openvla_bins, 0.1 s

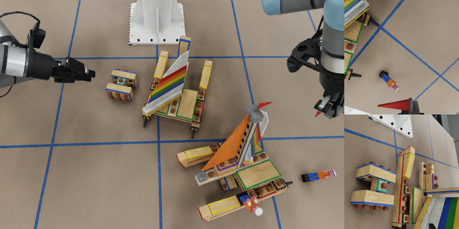R -266 -125 712, 75 8 65, 65 -25 -72, 33. L 405 -15 550, 44 52 73, 70 -71 9, 25. Camera 816, 5 -41 -91

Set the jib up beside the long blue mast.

128 128 128 128 128 128 94 111 115 120 133 147 156 0
